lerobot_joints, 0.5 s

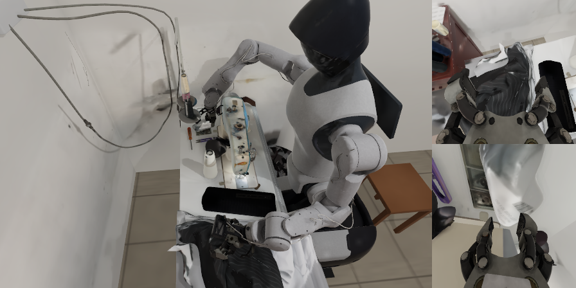R joints -164 44 115 -70 26 -4 39, 415 -449 28, 2 -3 -100, 27 -96 4, 53. L joints 83 -84 -117 -117 61 -35 -70, 455 351 225, 78 -21 -59, -27 -96 -1, 121. Camera 476 669 1108, -5 -65 -75, -100 9 -1
{"right_j1.pos": -163.6, "right_j2.pos": 44.1, "right_j3.pos": 115.4, "right_j4.pos": -69.6, "right_j5.pos": 25.6, "right_j6.pos": -4.3, "right_j7.pos": 38.8, "right_grip.pos": 44, "left_j1.pos": 82.7, "left_j2.pos": -84.1, "left_j3.pos": -117.4, "left_j4.pos": -116.5, "left_j5.pos": 60.9, "left_j6.pos": -35.0, "left_j7.pos": -70.1, "left_grip.pos": 100}

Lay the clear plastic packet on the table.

{"right_j1.pos": -164.0, "right_j2.pos": 46.0, "right_j3.pos": 111.6, "right_j4.pos": -68.0, "right_j5.pos": 29.4, "right_j6.pos": -7.4, "right_j7.pos": 36.4, "right_grip.pos": 44, "left_j1.pos": 82.7, "left_j2.pos": -84.1, "left_j3.pos": -117.4, "left_j4.pos": -116.5, "left_j5.pos": 60.9, "left_j6.pos": -35.0, "left_j7.pos": -70.1, "left_grip.pos": 100}
